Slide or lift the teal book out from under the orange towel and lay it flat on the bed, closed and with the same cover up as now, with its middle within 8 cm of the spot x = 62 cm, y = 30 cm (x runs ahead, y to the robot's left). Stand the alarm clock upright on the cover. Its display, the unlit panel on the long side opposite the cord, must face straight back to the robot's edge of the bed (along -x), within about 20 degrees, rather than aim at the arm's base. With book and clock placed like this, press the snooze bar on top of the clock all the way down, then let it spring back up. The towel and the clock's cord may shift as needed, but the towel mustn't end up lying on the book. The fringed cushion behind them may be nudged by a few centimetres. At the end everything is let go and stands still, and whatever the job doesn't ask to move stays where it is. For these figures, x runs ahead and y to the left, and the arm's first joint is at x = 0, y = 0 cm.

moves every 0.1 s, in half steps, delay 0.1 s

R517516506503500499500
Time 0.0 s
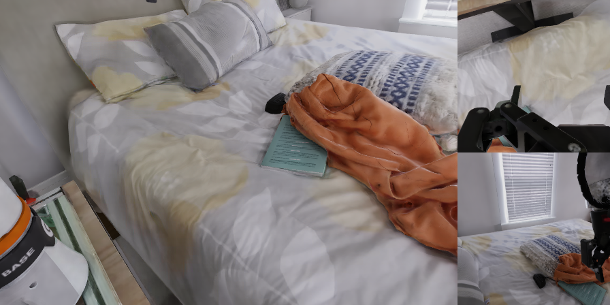C537 R461521399485595473452517586087e416437315

R533532510506498496500
R563562519511498493500
R590586522516496491500
R614608525519494490500
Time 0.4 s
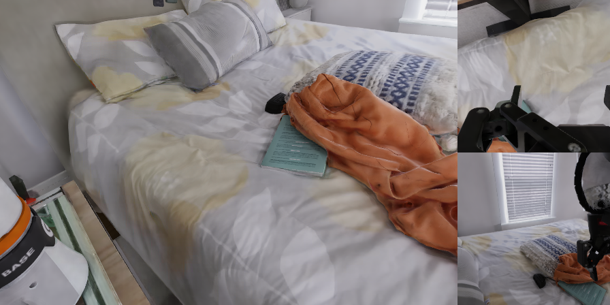C537 R467527403487597478453514587087e419437316

R629622526521492489500
R635628528521492489500
R634630530521492489500
R623618530519492488500
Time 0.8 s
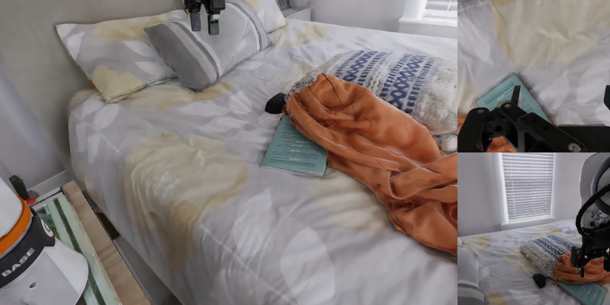C537 R486546408493599490451506587087e427440321

R611608528519492488500
R588582522514492490500
R568562517512494491500
R543534510507494494500
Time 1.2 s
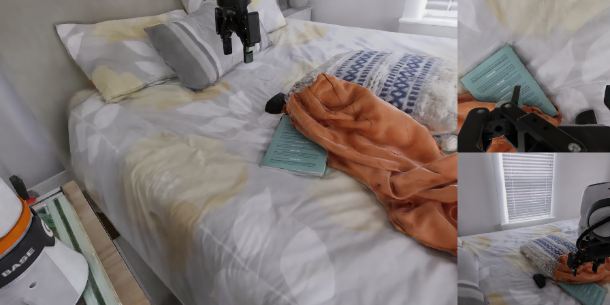C537 R501561412498600499450500587087e436443326

R526512505503496497500
R515500501
R513494499
R511496498
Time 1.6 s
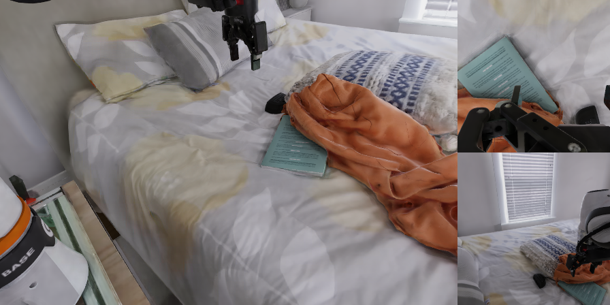C537 R502563413499600500450499586087e438444328

R511496498
R510498497
R508500496
R505500498
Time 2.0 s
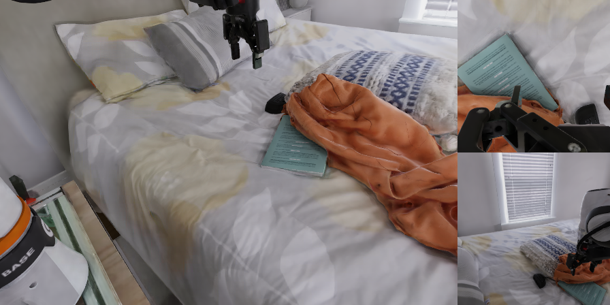C537 R504562413499600501449499586087e438444327

hold
hold
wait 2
R508524507501504496500
R518544515502508494500
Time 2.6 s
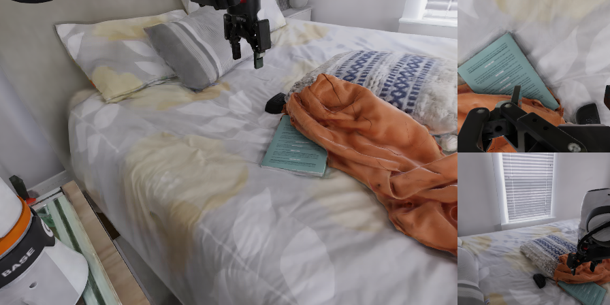C537 R504563413500600500448499585087e440445328

R538586529504516489500
R551620542505522487500
R556638550507526486500
R556644557507528486500
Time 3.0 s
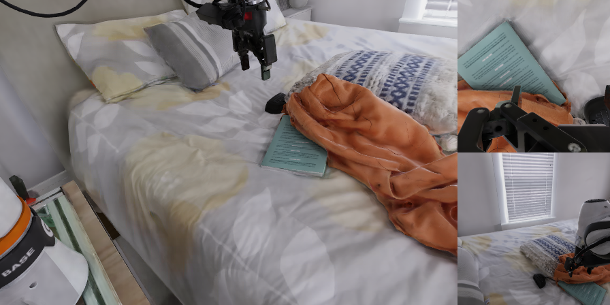C537 R511576416506600503455500589087e445450333

R549620552507524488500
R541592545506520489500
R526550533505514493500
R515520523502510494500
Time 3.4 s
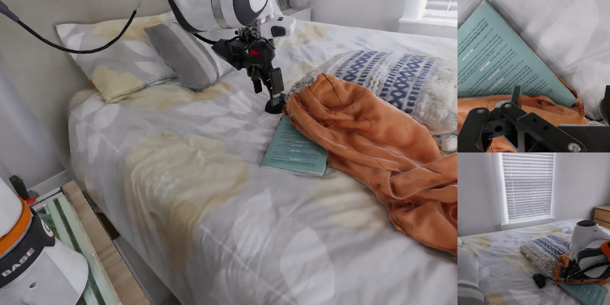C537 R517593422511599505463500593087e453459341

R507500515501508496500
R503492510501506496500
R498494506
R497496503
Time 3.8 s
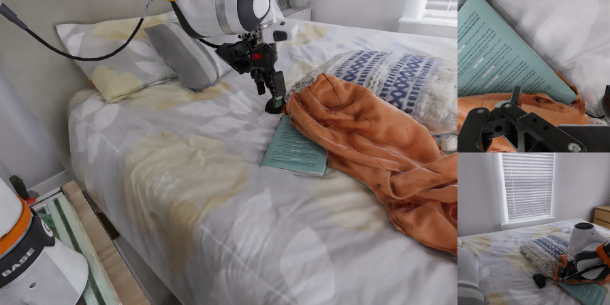C537 R518594423512599505464500593087e454461343

R495496502
R496496500
hold
R500496496
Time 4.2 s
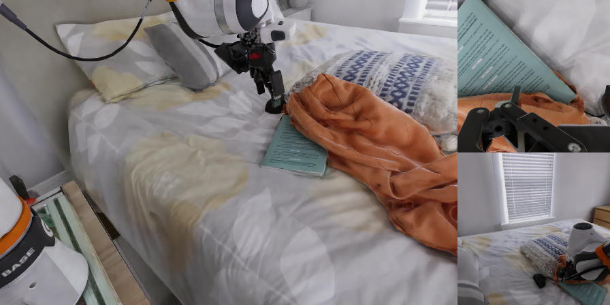C537 R518594424513599505466500594087e453461344

R500498496
R500498496
R497498497
R497498497
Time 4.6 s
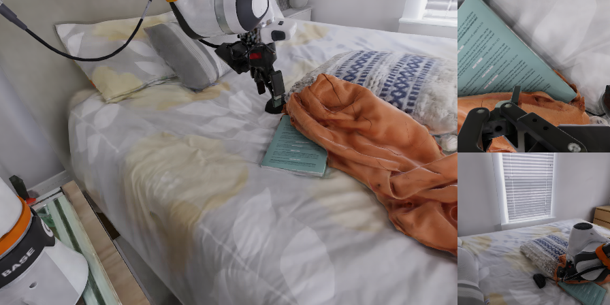C537 R518593424513599505466500594087e453461344

R497498497
R497498497
R497500497
R497500497
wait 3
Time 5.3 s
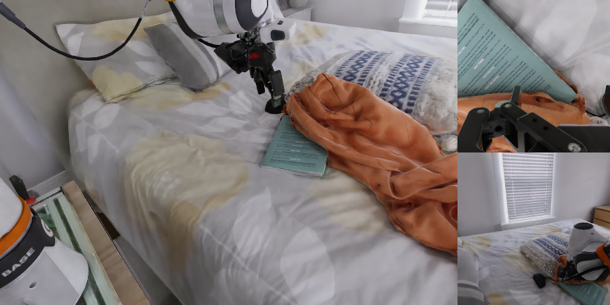C537 R518593423513599505466500594087e453460344

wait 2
R502514501498516499500
R504526501496534499500
R506548502492560497500
R509568505491578497500
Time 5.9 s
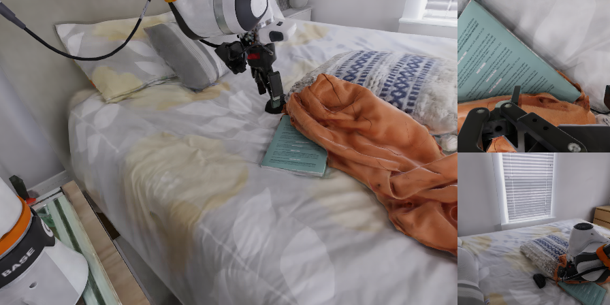C537 R518595422514599503479500598087e452462346

R512582509487592495500
R517588513487598495500
R519588518487598495500
R520584520487596495500
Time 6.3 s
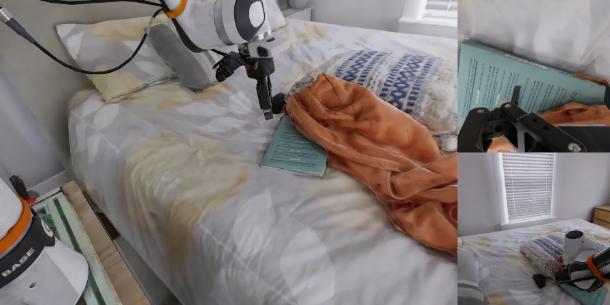C537 R518605421516598491526505596087e451468354

R521570529490574498500
R523556536492554499500
R524542545496532500500
R524532549496518500500
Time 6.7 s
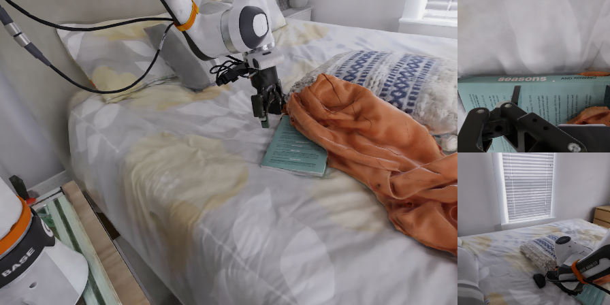C537 R521612424514598483555507583087e451477361

R523528553497510503500
R522526555497506503500
R522528557499504504500
R523526564
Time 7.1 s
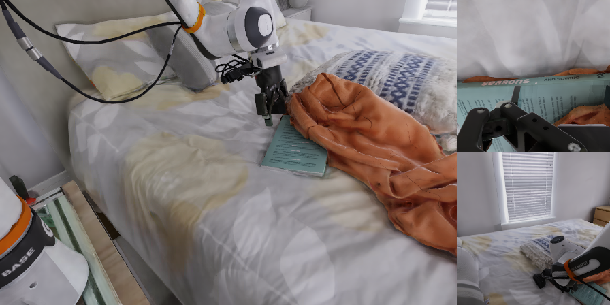C537 R524613428514597481557508582087e453483364

R519534554
R512542543
R505550532
R503552527
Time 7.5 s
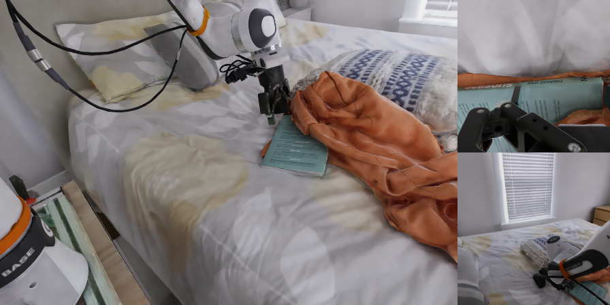C537 R526616432514597480557508581087e454488365

R498540510
R494530493
R489530477
R486528463
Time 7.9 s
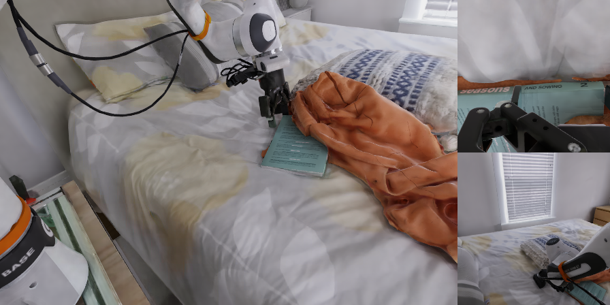C537 R527618431514597481557508582088e454489366

R487526438497500508500
R486524410492498510500
R490522388490496511500
R491518380489494513500
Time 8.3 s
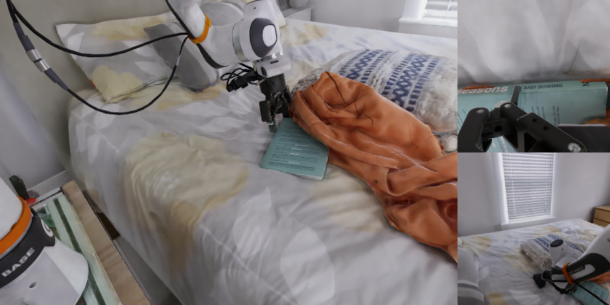C537 R527620424514597480557509582088e455486364

R489510379489492513500
R487504378489490513500
R480506375490488509500
R475504378493484508500
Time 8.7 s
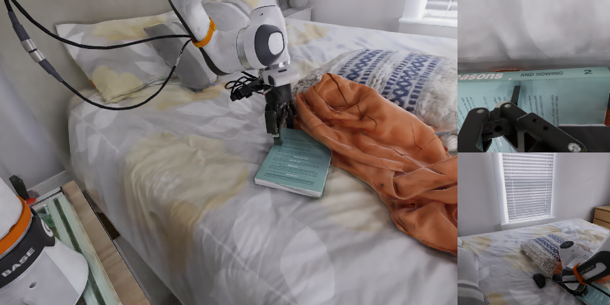C537 R528621409511597477554514583088e456481360

R467504381495482507500
R461502379496480505500
R461504386496482505500
R462504394496484505500
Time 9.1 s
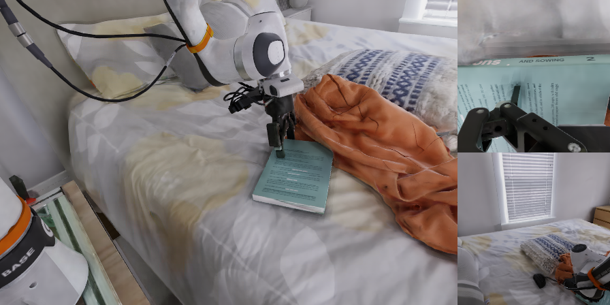C537 R525621396513596477546514588088e455475356

R469504422495490507500
R479500452496494505500
R486500469496496505500
R492500480
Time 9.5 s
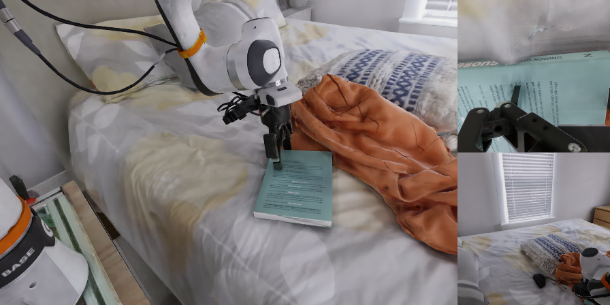C537 R522622388513596477543516589088e455471354

R497502486
R499502487
R499502487
R500502489
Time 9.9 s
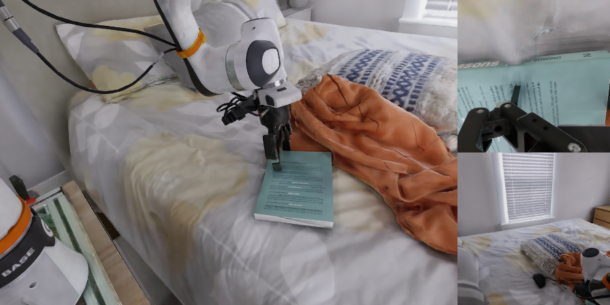C537 R522622387513596477542516589088e455471353

R500502489
R500500494
R500500496
hold
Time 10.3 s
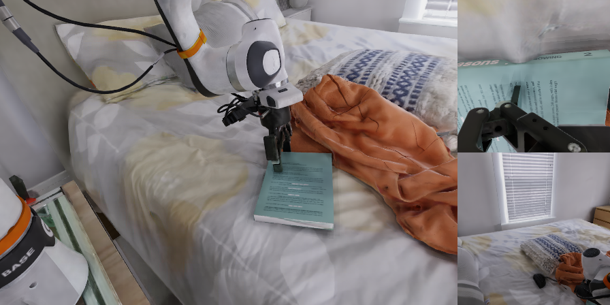C537 R522622386512596476541517589088e455470353

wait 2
R499480504
R498460510
R501428509
R501400509
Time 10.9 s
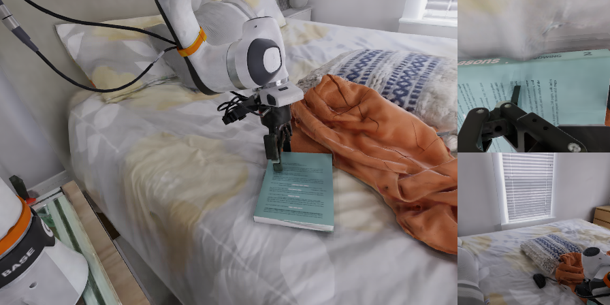C537 R522619385511596475542519589088e454468351

R509384482508496501500
R518378456514494503500
R535394417521490508500
R544408391526488512500
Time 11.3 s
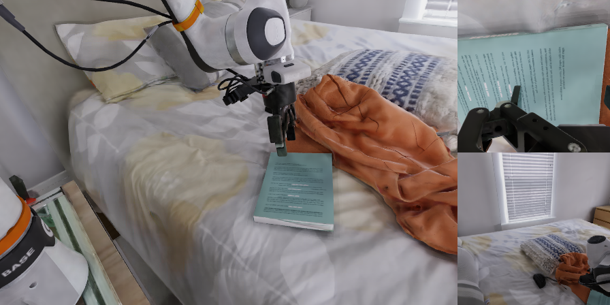C537 R525603379511597477539517590088e452459342

R548422381529488513500
R550430386534486512500
R547438407533488510500
R545444425530488507500
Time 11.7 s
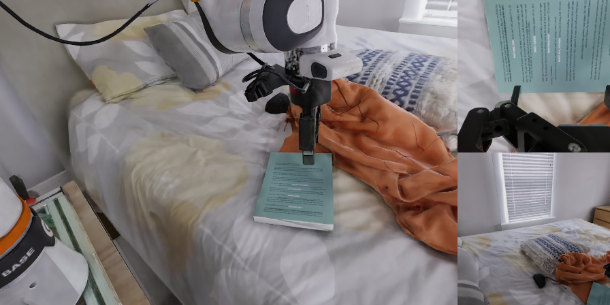C537 R533593355502599488533511594088e452451327

R536456454524490505500
R529466474520492503500
R516478502515496501500
R512486519511498500500
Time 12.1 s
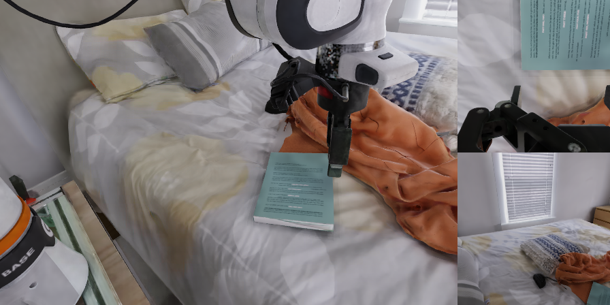C537 R537588344499600496528504596088e451448318

R509490529509500499500
R508492531507500498500
R509492527507502498500
R511492523507502498500
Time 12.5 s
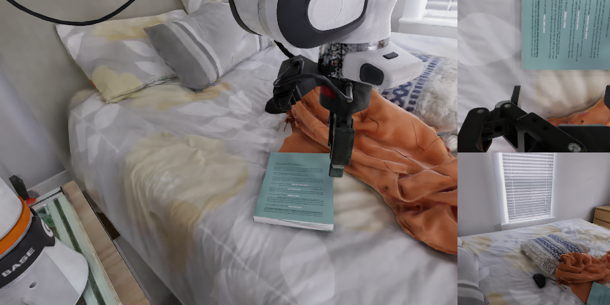C537 R537587346499600498527503596088e451448318

R512492519505502498500
R514494514
R512496509
R509500505
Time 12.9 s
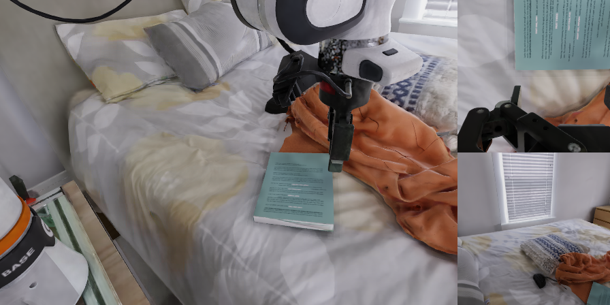C537 R538586348499600500528500596088e451448318

R504502501
R502504501
R502506501
R502506501
R502506501
R502506501
R502504501
R502504501
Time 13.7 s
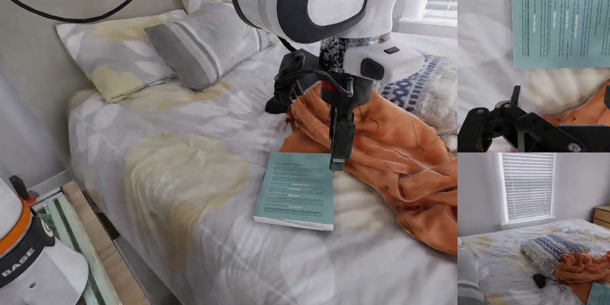C537 R538586348499600500528500596088e451448318

hold
hold
hold
hold
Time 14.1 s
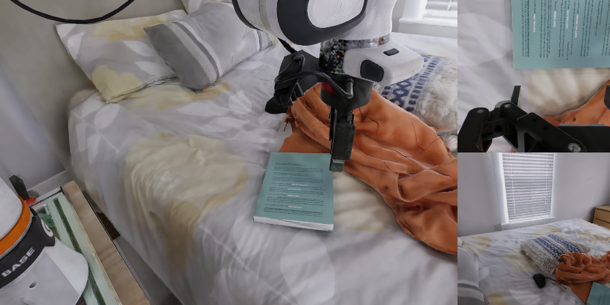C537 R538587348499600500528500596088e452448318

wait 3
R503512497500500500492
R507524492500500500492
R514548484500500500479
R522566476498500499485
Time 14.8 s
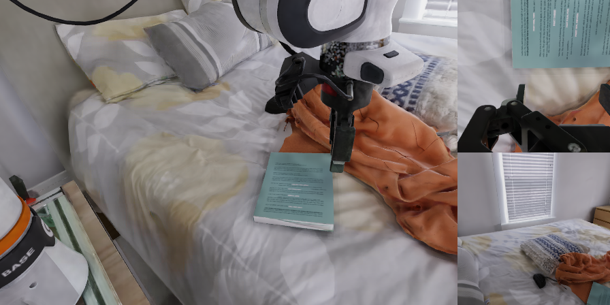C537 R539589348500600500528500596077e454449319

R531584469497500501469
R535594464497500501479
R535594468497500501470
R531590473499500502477
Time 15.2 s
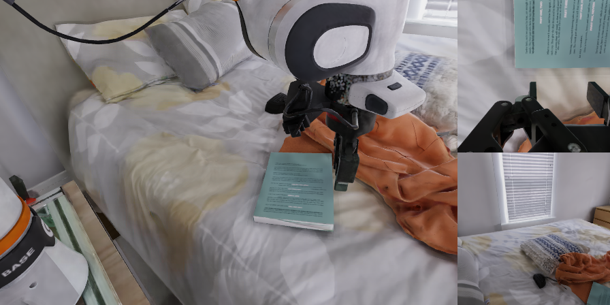C537 R542601344500600499528501596048e461455321

R524586481499500502487
R517584487
R513578494
R509572499
